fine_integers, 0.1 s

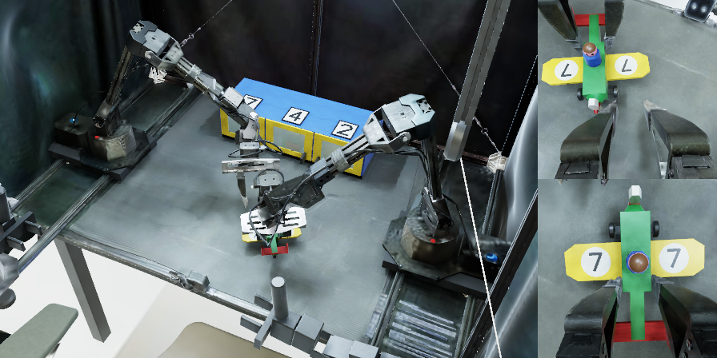R -139 -112 52, 37 19 -91, 50 -86 3, 28. L -74 -27 72, -69 -36 -63, -46 89 1, 25. Camera -963 -468 1076, 67 30 -68, 41 -91 0
-13918,-11167,5247,-28822,-7882,-6394,2772,-7407,-2716,7242,5449,-21916,2506,2483

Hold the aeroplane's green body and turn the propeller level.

-13951,-10141,4938,-28703,-7498,-6299,0,-7408,-2713,7240,5455,-21915,2491,2582
